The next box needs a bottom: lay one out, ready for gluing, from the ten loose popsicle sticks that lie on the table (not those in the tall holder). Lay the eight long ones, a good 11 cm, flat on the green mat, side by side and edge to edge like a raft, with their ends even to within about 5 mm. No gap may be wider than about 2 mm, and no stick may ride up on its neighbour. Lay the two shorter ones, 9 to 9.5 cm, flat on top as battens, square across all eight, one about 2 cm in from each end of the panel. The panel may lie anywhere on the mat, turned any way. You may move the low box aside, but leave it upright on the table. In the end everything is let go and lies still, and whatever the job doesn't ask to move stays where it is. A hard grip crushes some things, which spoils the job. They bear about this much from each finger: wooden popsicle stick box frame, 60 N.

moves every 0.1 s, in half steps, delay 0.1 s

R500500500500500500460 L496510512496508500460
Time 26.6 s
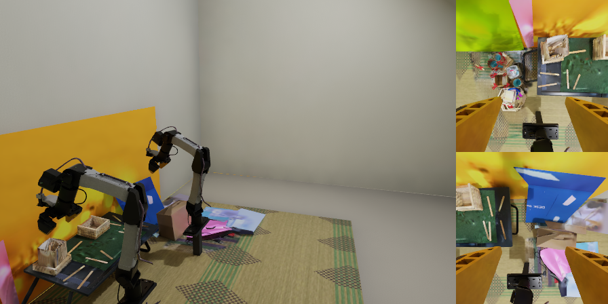C514 R389640681456589514530499595094 L334642511456589514530499595094

R500500500500500500460 L493518525491516499460
R500500500500500500460 L486530536488524498460
R500500500500500500461 L481536540488528498465
R500500500500500500472 L479542545488532496477
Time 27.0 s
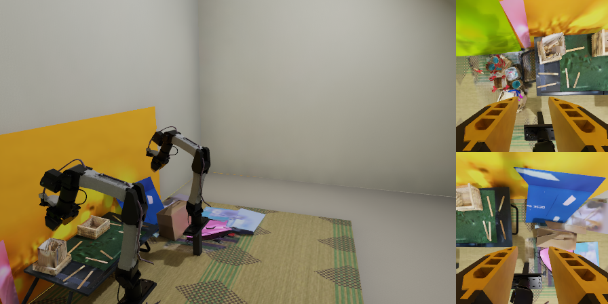C514 R389640681456589514530499595035 L333645515457589515537502593035

R500500500500500500491 L480544551486536497494
L479546556486540497500
L478550558484542498500
R499506481 L477552561484544498500
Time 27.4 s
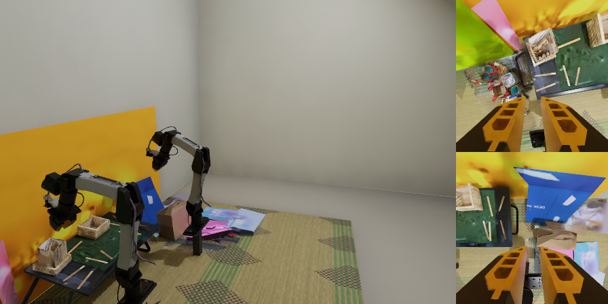C514 R389640681456589514530499595017 L329652524462591518553506584021

R495514461503498501500 L479554565484546498500
R497508465 L486538545487534499500
R495514461504500500500 L482528546487536501500
R487526456503500497500 L471522552489538504500
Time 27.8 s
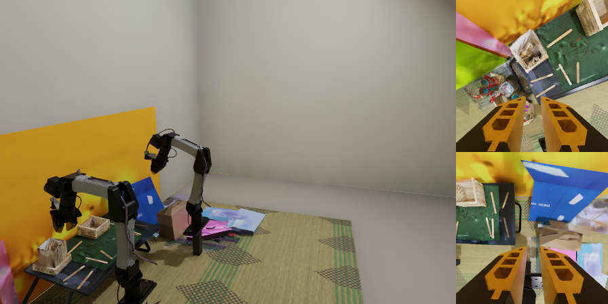C514 R388643676457590512527500596017 L326659534468593519570510571021

R486530460 L471514551491534506500
R484536465501504493500 L472512548492534507500
R479542463503504490500 L474508547492534507500
R473552455501502487500 L473514552492536507500
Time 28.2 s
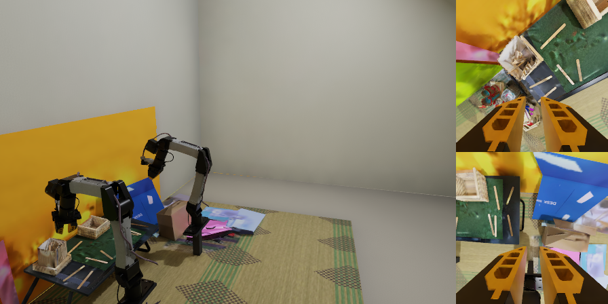C514 R385650668461591510523499597017 L323665541472594519580512558021

R477542470500504489500 L478512541493528505500
R480542467500506489500 L478512541493528505500
R478540457501504493500 L475512545494530507500
R474548446503502490500 L474518554493534505500
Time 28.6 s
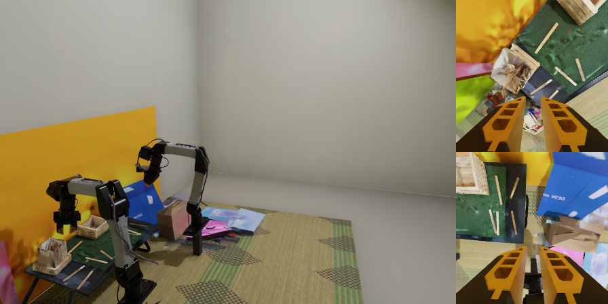C514 R382658660467594509521499598017 L321669547475595519588514546021

R481538463503504492500 L478514541495528504500
R481538463503504492500 L480512541495528504500
R478540457502502495500 L479512543493528505500
R474550446501500491500 L479516549493532503500
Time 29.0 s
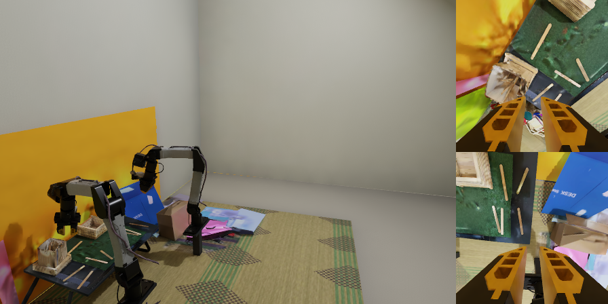C514 R378665652472596508519498598017 L319674553479596518593514533021

R481542458503502490500 L483516539494526502500
R474536457502502495500 L483516537494526502500
R466532449501502497500 L482514542494528502500
R460534438501500497500 L481518549493532503500
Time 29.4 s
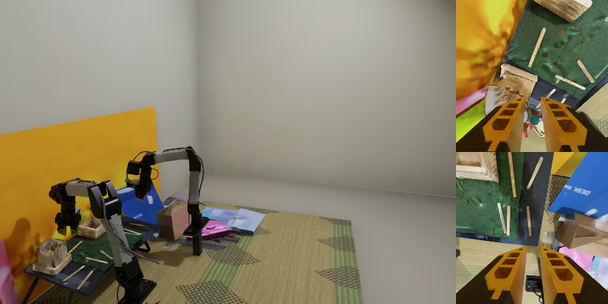C514 R374672643477597507517497599017 L316678559482597517597514521021

R470522458 L486516536494526502500
R469518456500502500500 L487514533494524502500
R465518451498500501500 L484512535494524502500
R459530437495498498500 L482516542494528502500
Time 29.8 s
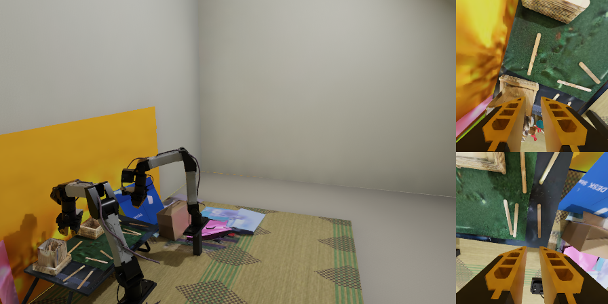C514 R372680635483598506515496599017 L314682564485597516599514509021

R468516453 L487514531496522501500
R466516449494498502500 L487516531494524502500
R460518438494498502500 L484514536494526502500
R463518440496498500500 L487514538494524502500
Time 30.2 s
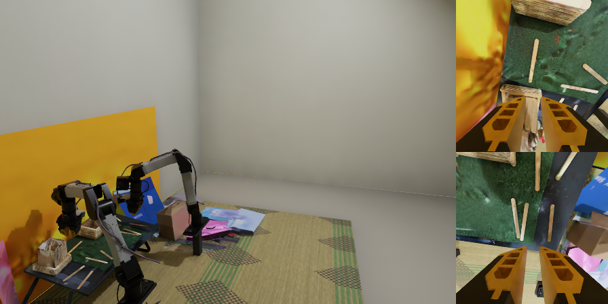C514 R369686628487599506513496599017 L312685569487598515599514498021

R467520444495498498500 L489518537494524500500
R467514451494498500500 L489516532496522500500
R469508454494498502500 L486512529496520501500
R477512468 L492518518498514501500
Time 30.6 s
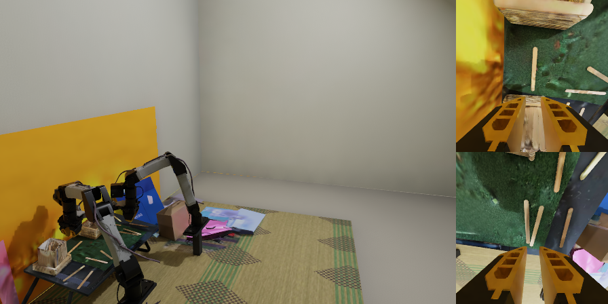C514 R366692621492599506511495599017 L311688573489599512598512488021

R482510481497500503500 L496522510500510500500
R489512489 L497522508502506499500
R495516493 L501530502
R499518496502500499500 L503530501500504496500
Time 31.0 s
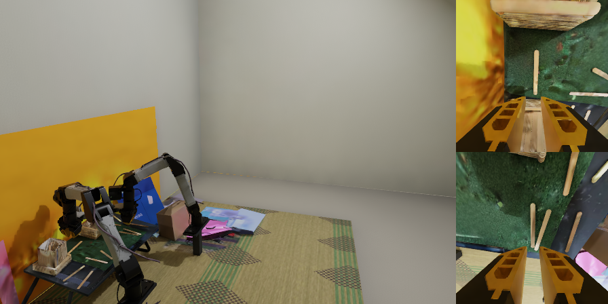C514 R364695619491599505511496599017 L309690575489599513598513484021

R504522500 L504530499500504494500
R503524501 L503528501500504496500
R503524503503500497500 L503530501500502496500
R501518502 L505526502500502494500
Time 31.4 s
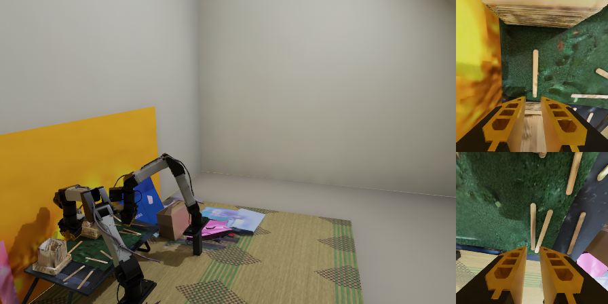C514 R364697619491599505511496599017 L310693575489599512598513484021

R498512501 L505520502500502494500
R498508501 L503516503
R498506501 L503514503
R498506501 L503512503
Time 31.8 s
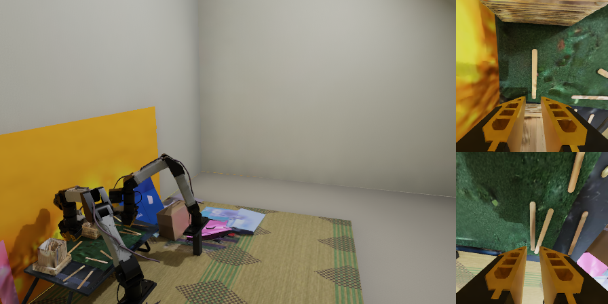C514 R364698619492600505511496599017 L310695575490599512598512484021

R498504501 L503512503
R498504501 L503510503
R498504501 L503512503
R498504501 L503510503
R498504501 L503506503
R498504501 L503506503
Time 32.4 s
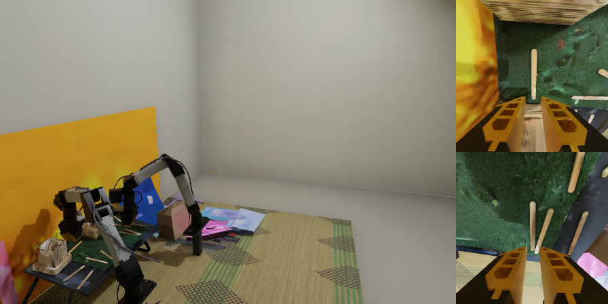C514 R364698619492600505511496599017 L310695575490599512598512484021

R498504501 L503506503
R498504501 L503506503
L503506503
L503506503
L503506503
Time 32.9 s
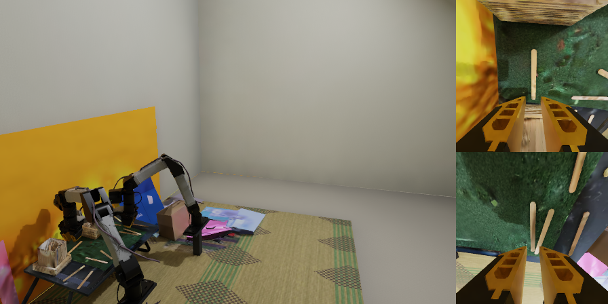C514 R364699619492600505511496599017 L310695575491599512598511484021

L501504502
hold
hold
hold
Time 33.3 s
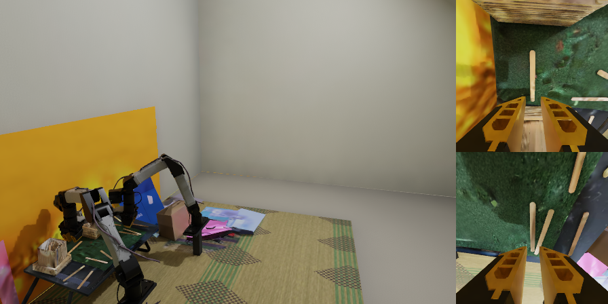C514 R364699619492600506511495599017 L310696575492599512598510483021

hold
R497506503500502500500
R494512507500504500500
R496520506
R497522503
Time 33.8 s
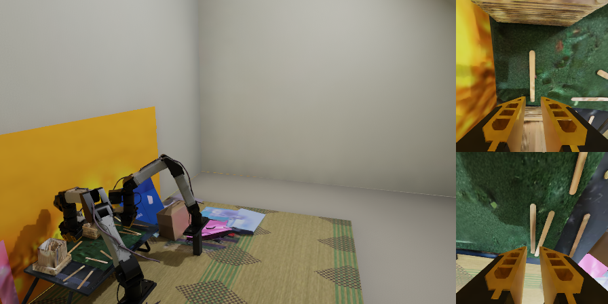C514 R363700619492599506511495599017 L310696575492599512598510483021

R501520502
R501518502500500500500
R499516503
R499516503
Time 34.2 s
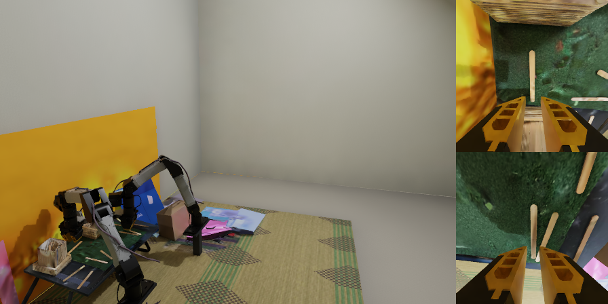C514 R363704619492599506511495599017 L310696575492599512598510483021

R499516503
R501512504
R501506504
hold
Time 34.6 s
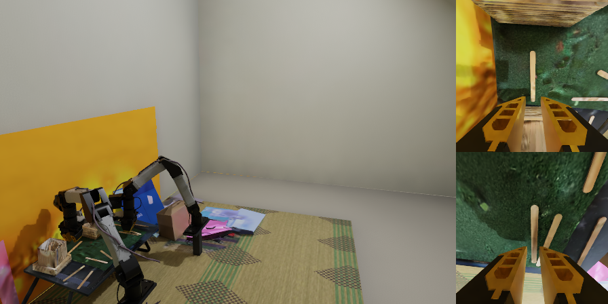C514 R363706619492599506511495599017 L310696575492599513598510483021

hold
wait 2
R497506503
R496512501
R498516501
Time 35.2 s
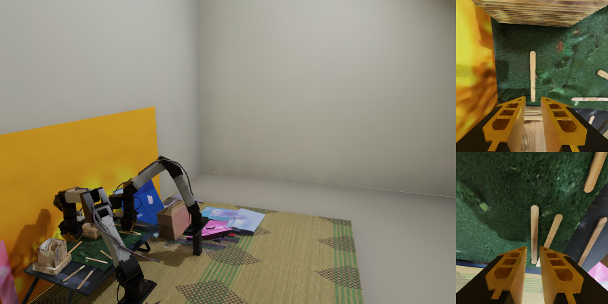C514 R363707619491599506511495599017 L310696575492599513598510483021

R499518503
R500518504
R498516505
R500510504
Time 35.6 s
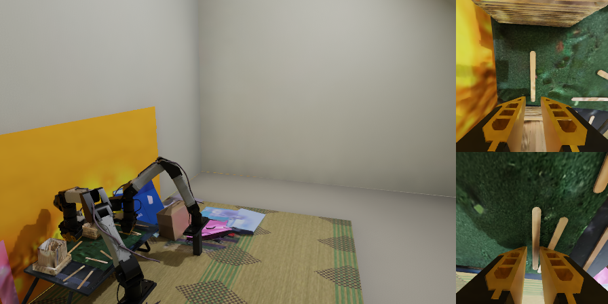C514 R363709618491599506511495599017 L310696575492599513598510483021

R500508504
R500506504
R500506504
R500506506
R500506504
R500506504
R500506504
R500506504
R500506504
R500506504501500497491
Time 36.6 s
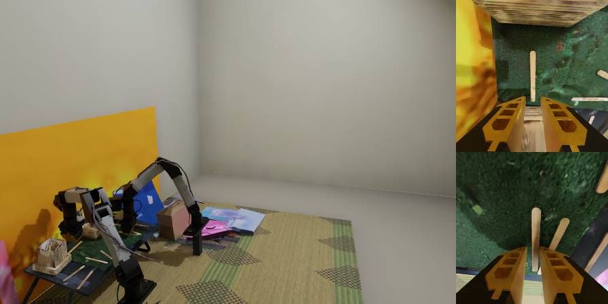C514 R363710618491599506511495599017 L310696575492599513598510483021

R500506504501500497491
R500506506
R502506506
R502506506
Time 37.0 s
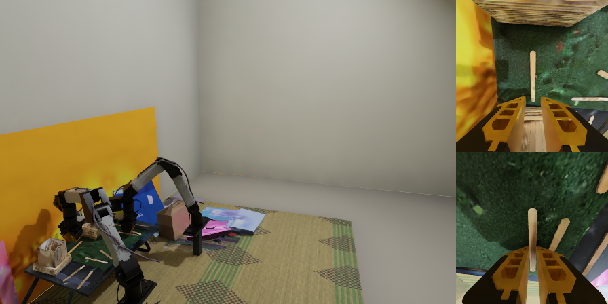C514 R362710618491599506511495599008 L310696575492599513598510483021

R500506506
R496480500500500504500
R489456494497500514500
R478436487494500517500
R469416482490500519500
R481400469495504509500
R492388454498508501500
R481412426496512506500
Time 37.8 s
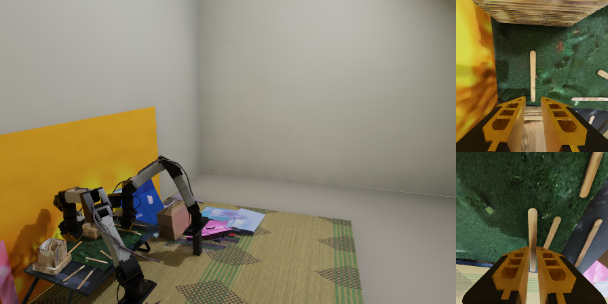C514 R362702618492599506512495599008 L310696575492599513598510483021

R467448408494514511500
R466484406494518507500
R471494411495522504500
R474488431496518506500
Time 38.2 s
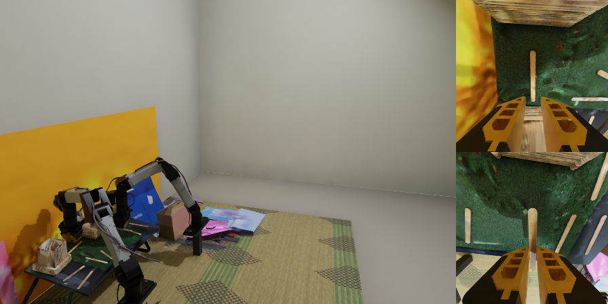C514 R359696605491599506516496599008 L310696575492599513598510483021

R474484429494518507500
R471484423496518506500
R475484439496514506500
R481490443496514506500 L498490501503500503500
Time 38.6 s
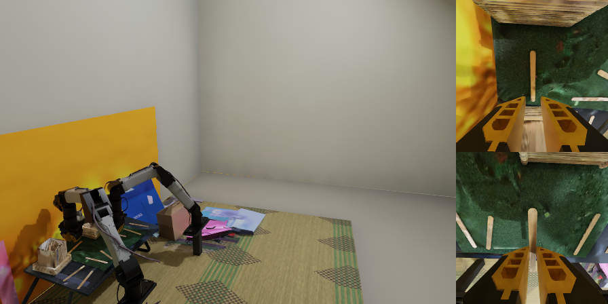C514 R355698594492599506524496597008 L310696575492599513598510483021

R481488447496514506500 L496482501505500507500
R483486457494510507500 L496484501505500507500
R493500473496506506500 L498500501503500503500
R497508488497504503500 L502512499
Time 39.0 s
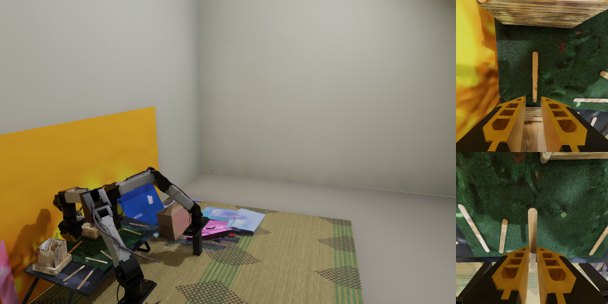C514 R353699588491599506528496596008 L309696576490599514598512483021

R500516494 L505522496
R506522498 L507526495499502498500
R506518500 L509524494
R504514499501502497500 L506522498499500496500
